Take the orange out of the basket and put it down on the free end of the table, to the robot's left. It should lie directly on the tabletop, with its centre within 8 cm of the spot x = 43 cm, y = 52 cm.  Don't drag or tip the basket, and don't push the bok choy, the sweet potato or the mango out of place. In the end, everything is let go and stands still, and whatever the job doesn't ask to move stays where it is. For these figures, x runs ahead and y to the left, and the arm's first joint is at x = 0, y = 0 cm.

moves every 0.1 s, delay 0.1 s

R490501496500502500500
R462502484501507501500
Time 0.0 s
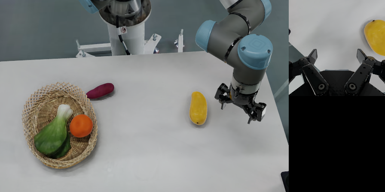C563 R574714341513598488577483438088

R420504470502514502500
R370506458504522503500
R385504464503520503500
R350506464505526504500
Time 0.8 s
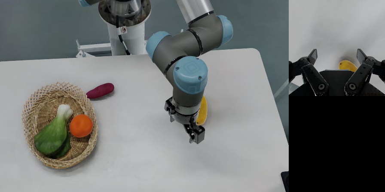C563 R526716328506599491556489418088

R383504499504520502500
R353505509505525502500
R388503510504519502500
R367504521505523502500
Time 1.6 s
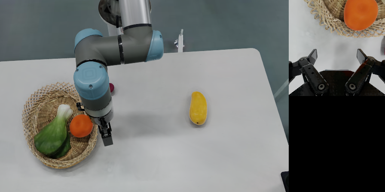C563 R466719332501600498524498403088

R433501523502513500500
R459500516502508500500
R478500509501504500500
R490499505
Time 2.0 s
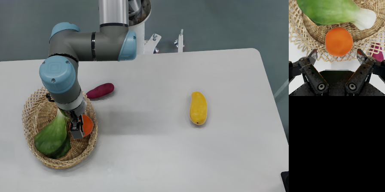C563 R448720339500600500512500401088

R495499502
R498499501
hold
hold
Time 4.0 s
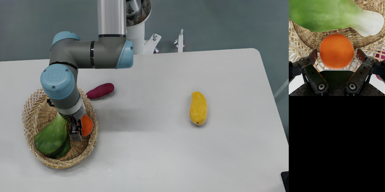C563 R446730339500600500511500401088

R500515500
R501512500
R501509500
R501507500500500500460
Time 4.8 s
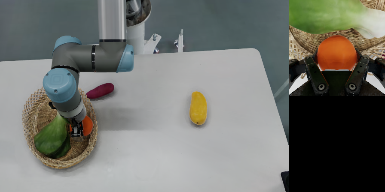C563 R446734339500600500511500401073

R500502501501500500460
R500502501501500500460
R500502501501500500460
R500502501
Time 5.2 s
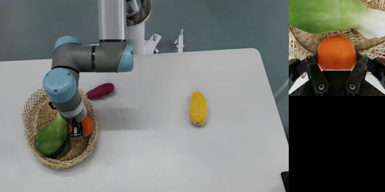C563 R446734339500600500511500401072

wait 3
R500495501
R500489501
R500483501
R500478501
R500473499
R500471499
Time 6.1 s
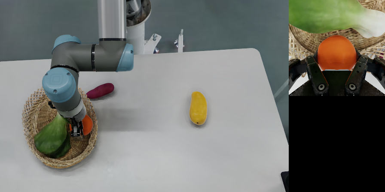C563 R446732339500600501511501401071

R500471499
R500471499
R500471499
R500471499
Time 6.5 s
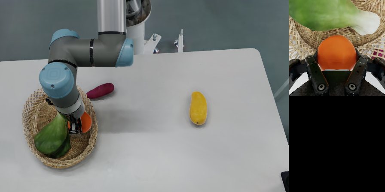C563 R446727339500600501511501401071

R500471499
R500471499
R500471499
R500470499
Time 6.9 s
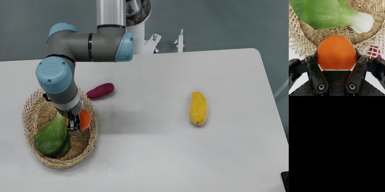C563 R446721339500600501511501401071

R500470499
R500470499
R500477499
R500483499
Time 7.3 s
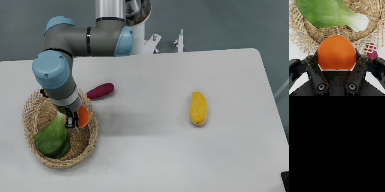C563 R447715339500600501511501401071

R500488499
R500492499
R500494499
R500495499
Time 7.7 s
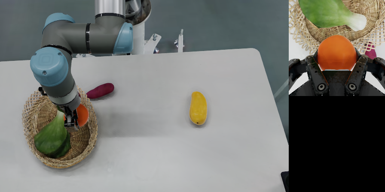C563 R447712339500600501511501401071

R500497500
hold
hold
hold
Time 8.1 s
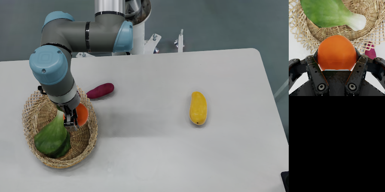C563 R447711339500600500511500401071

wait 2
R508502497
R532504487
R568507475
R611511464
R599510469
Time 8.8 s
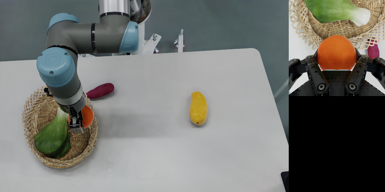C563 R453711336500600500511500401071

R631513469
R601510479
R635513482
R605511489
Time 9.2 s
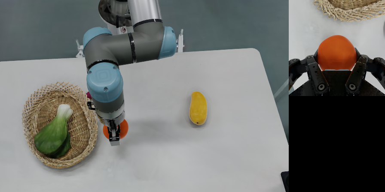C563 R481713328500600500511500401071

R640514495
R609512499
R640515508
R607512508
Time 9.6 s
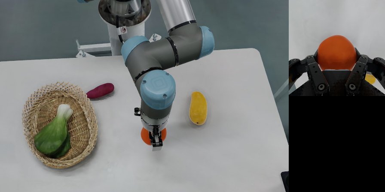C563 R510716326500600500511500401071

R630514518
R599511516
R612513525
R610513529
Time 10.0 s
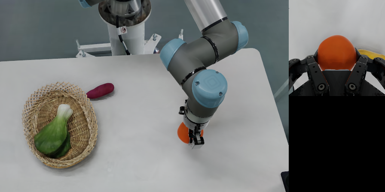C563 R539719329500600500511500401071

R595512528
R569509522
R543507514
R523505508
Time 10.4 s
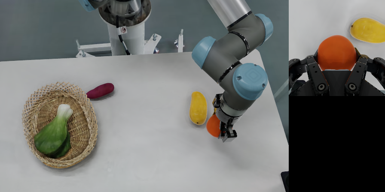C563 R561721334500600500511500401071

R511503504
R505502502
R502502501
R501502500
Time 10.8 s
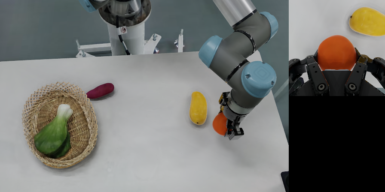C563 R565721336500600500511500401071

hold
hold
hold
hold
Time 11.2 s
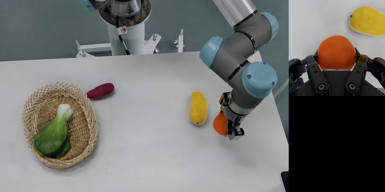C563 R566722336500600500511500401071

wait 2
R499505500
R499511500
R500517500
R499522501
R499525500
R499526500
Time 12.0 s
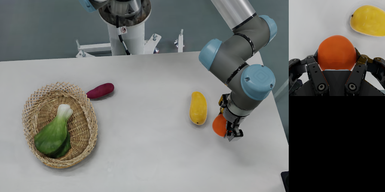C563 R566725336500600500511500401071

R499526500
R499526501
R500524501
R500522501
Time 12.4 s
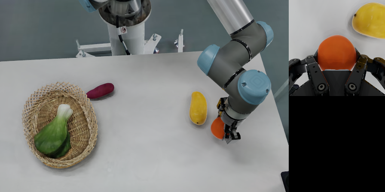C563 R566731336500600500511500401071

R500518501
R500515501
R500510501500500500518
R500507501500500500518
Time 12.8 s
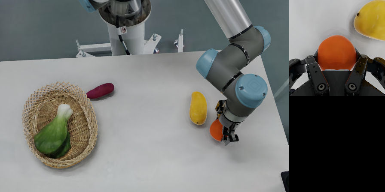C563 R566736336500600500511500401071

R500504501500500500518
R500503501500500500518
R500502500500500500516
R500501500
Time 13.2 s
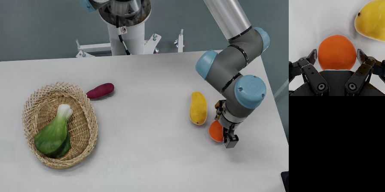C563 R566737336500600500511500401088

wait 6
R500493500
R500487500
R500481500
R500475499
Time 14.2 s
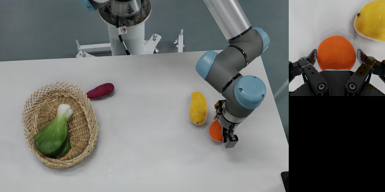C563 R565737336500600501511501401088

R501473499
R501472499
R501472499
R501472499
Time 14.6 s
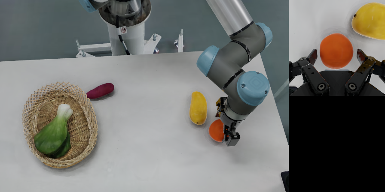C563 R565731336500600501511501401088

R501472499
R501471499
R500471499
R500471499
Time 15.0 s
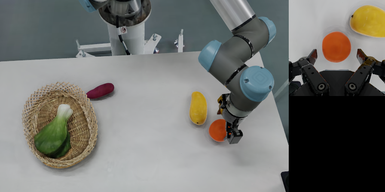C563 R566725336500600501511501401088

R500477499
R500484499
R500489499
R500493499
